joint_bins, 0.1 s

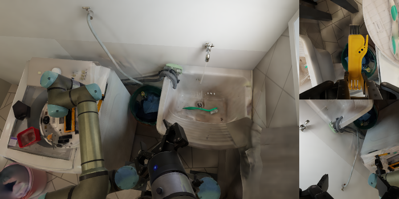R joints 87 -133 72 -77 -68 -44, 168 19 915, 68 35 -64, -65 68 -32, 88. L joints 111 -96 98 -92 -111 34, 400 406 518, 12 -33 -94, 23 93 -30, 24. Camera 85 -52 1413, 34 18 -92, 13 -98 -14

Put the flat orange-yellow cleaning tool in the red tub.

128 128 128 128 128 128 255 144 125 126 133 121 145 1
